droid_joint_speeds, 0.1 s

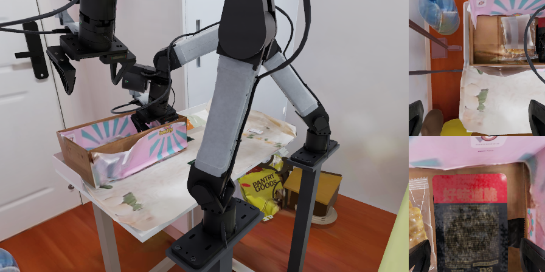R joints 44 130 108 -53 17 43, 394 78 57, 38 -5 -92, -3 -100 4, 83. L joints 20 77 90 -79 9 19, 274 306 271, 43 0 -90, 0 -100 0, 98. Camera -276 573 401, 62 -68 -40, -74 -67 -1

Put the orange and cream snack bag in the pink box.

[-0.04, -0.02, 0.92, -0.92, -0.03, -0.03, 0.15, 0.00, 0.00, 0.00, 0.00, 0.00, 0.00, 0.00]
